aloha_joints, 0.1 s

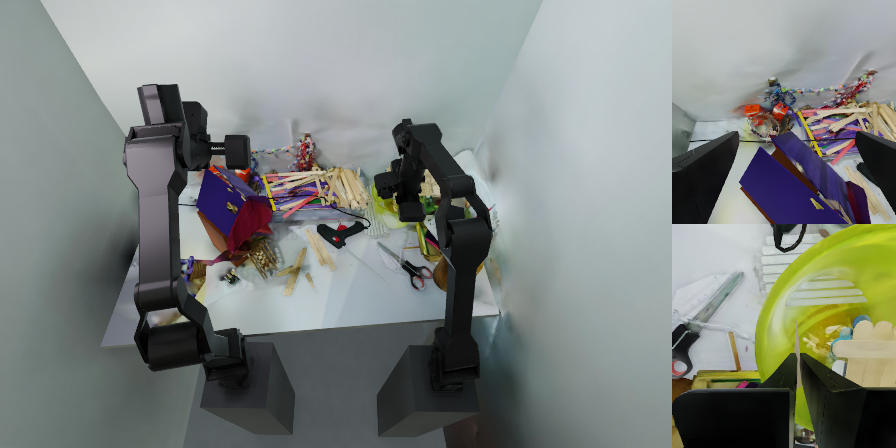R joints 10 122 107 -75 0 -83, 407 -161 91, -1 0 -100, 100 5 -1, 1. L joints 11 76 92 -58 9 7, 351 270 339, 75 -2 -66, -1 -100 2, 86. Camera -178 23 863, 56 -1 -83, 1 -100 2
[0.191, 1.325, 1.609, -1.014, 0.165, 0.116, 1.00, 0.176, 2.135, 1.868, -1.307, 0.001, -1.449, 0.02]

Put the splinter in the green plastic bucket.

[0.191, 1.325, 1.609, -1.014, 0.165, 0.116, 1.00, 0.176, 2.135, 1.872, -1.311, 0.001, -1.449, 0.19]
